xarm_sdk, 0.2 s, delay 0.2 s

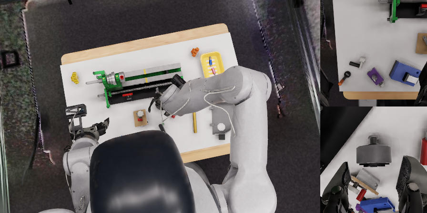R 352 -102 46, 14 17 -98, -75 -63 -22, 66. L 312 179 220, 56 0 -83, 1 -100 1, 121. Camera 155 -49 1361, 14 -3 -99, -20 -98 0
right.set_servo_cartesian([351.6, -102.1, 46.4, -167.4, 2.4, -49.5])
right.set_gripper_position(463)
left.set_servo_cartesian([311.7, 179.2, 220.0, 179.4, -34.2, 0.8])
left.set_gripper_position(850)

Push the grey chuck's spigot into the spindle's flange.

right.set_servo_cartesian([355.9, -102.3, 35.4, -167.6, 1.8, -48.8])
right.set_gripper_position(458)
left.set_servo_cartesian([311.7, 179.1, 219.9, 179.5, -34.2, 0.7])
